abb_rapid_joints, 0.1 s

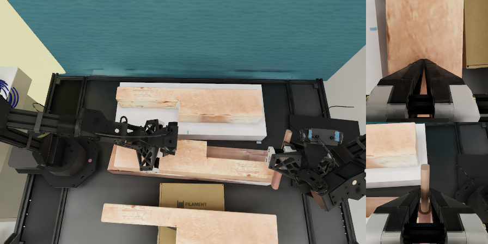R joints 40 -20 27 -39 112 123, 7 -257 262, 74 -3 -67, -6 -100 -1, 10. L joints 0 -12 36 -2 36 5, 0 86 160, -3 -49 -87, -100 5 1, 0. Camera -182 29 915, 35 1 -94, 2 -100 0
T_ROB_R: MoveAbsJ [39.8,-20.2,27.0,-38.9,112.4,123.0], vmax, fine, tool0;
T_ROB_R: g_MoveTo 10.4;
T_ROB_L: MoveAbsJ [0.3,-12.4,36.4,-1.9,36.3,4.9], vmax, fine, tool0;
T_ROB_L: g_MoveTo 0.0;

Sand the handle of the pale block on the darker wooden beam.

T_ROB_R: MoveAbsJ [40.0,-20.1,27.4,-38.3,112.2,122.7], vmax, fine, tool0;
T_ROB_R: g_MoveTo 0.0;
T_ROB_L: MoveAbsJ [0.3,-11.7,37.2,-1.9,36.8,4.9], vmax, fine, tool0;
